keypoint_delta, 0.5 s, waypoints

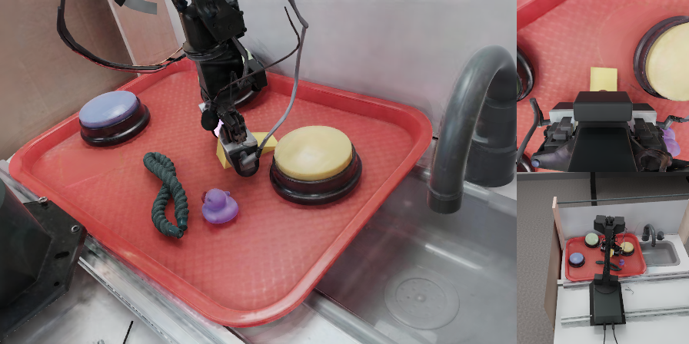R -79 274 389, 0 100 1, 39 1 -92, 40. Camera 302, -11 63 77, 98 18 0

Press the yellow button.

R502475500503499495498499503
